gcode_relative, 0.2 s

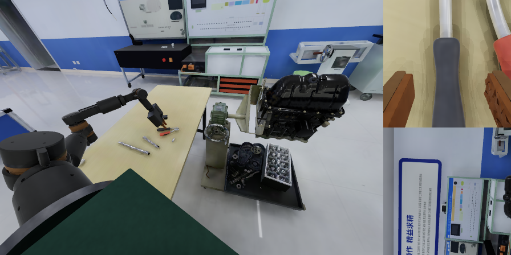R 107 -494 620, 99 1 15, 15 -1 -99, 72. L 529 606 45, 25 -29 -93, -76 -65 0, 31. Base. Head 35 43. Camera 92 32 625, 59 46 -66, 57 -82 -6

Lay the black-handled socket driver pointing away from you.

T2 G91 G1 X0.3 Y-0.5 Z-2.0 A-0.2 B0.0 C0.5 S29.7
